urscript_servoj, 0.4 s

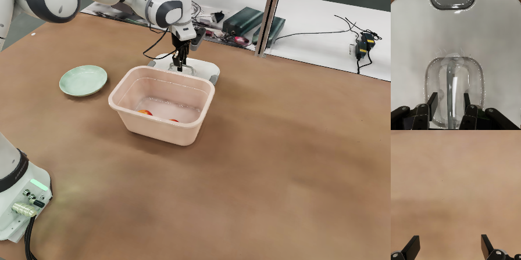R joints 7 4 -10 -83 1 90 -3, 585 -546 484, 6 0 -100, 1 -100 0, 87. L joints -14 50 -6 -79 8 128 66, 704 301 39, 0 0 -100, -100 -2 0, 42. Camera -137 -78 728, 59 22 -78, 36 -93 1
servoj([0.1254, 0.0712, -0.1711, -1.4500, 0.0194, 1.5698, -0.0460]) # right
rq_move(2) # right
servoj([-0.2519, 0.8676, -0.1089, -1.3715, 0.1438, 2.2282, 1.1594]) # left
rq_move(134) # left

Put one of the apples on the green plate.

servoj([-0.2513, 0.8568, -0.1088, -1.3805, 0.1402, 2.2211, 1.1606]) # left
rq_move(133) # left
